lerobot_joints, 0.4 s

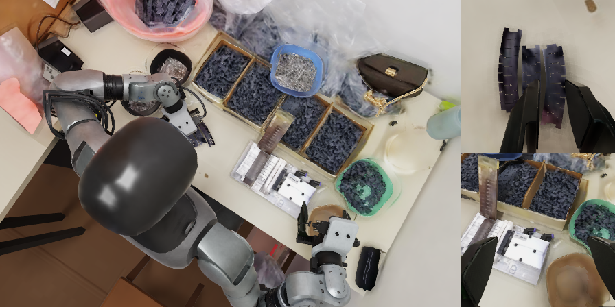R joints 10 -37 -68 -49 14 74 84, 173 -279 185, 74 32 -59, 37 -93 -5, 82. L joints -49 73 -63 -19 -14 6 -60, 166 98 21, -25 -48 -84, -89 46 0, 21. Camera 83 -95 848, 12 8 -99, 56 -83 0
{"right_j1.pos": 10.0, "right_j2.pos": -36.7, "right_j3.pos": -67.6, "right_j4.pos": -48.6, "right_j5.pos": 14.2, "right_j6.pos": 74.3, "right_j7.pos": 83.7, "right_grip.pos": 100, "left_j1.pos": -48.6, "left_j2.pos": 73.0, "left_j3.pos": -62.7, "left_j4.pos": -18.5, "left_j5.pos": -14.0, "left_j6.pos": 6.3, "left_j7.pos": -59.8, "left_grip.pos": 26}

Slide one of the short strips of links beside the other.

{"right_j1.pos": 10.0, "right_j2.pos": -36.7, "right_j3.pos": -67.6, "right_j4.pos": -48.6, "right_j5.pos": 14.2, "right_j6.pos": 74.3, "right_j7.pos": 83.7, "right_grip.pos": 100, "left_j1.pos": -48.4, "left_j2.pos": 73.0, "left_j3.pos": -62.7, "left_j4.pos": -18.8, "left_j5.pos": -14.0, "left_j6.pos": 6.3, "left_j7.pos": -59.7, "left_grip.pos": 0}
